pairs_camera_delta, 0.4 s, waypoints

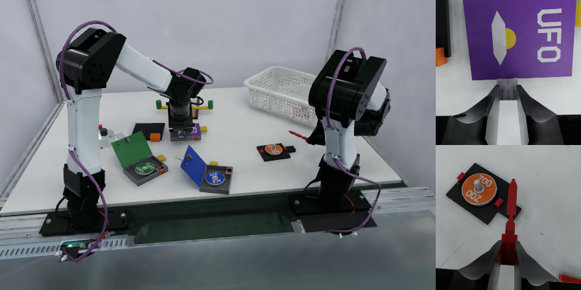R 287 -22 973, -64 -2 77, 72 -39 58, 16. L -122 -37 1059, -9 30 95, 99 -5 11, 22. Camera 607, 0 -83 -56

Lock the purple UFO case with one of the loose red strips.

R: position x=-36 y=-32 z=+12 rotation rx=+0.0 ry=-6.6 rz=-5.9 grip=-16 | L: position x=+0 y=-2 z=-13 rotation rx=+1.6 ry=+1.3 rz=-0.3 grip=-22
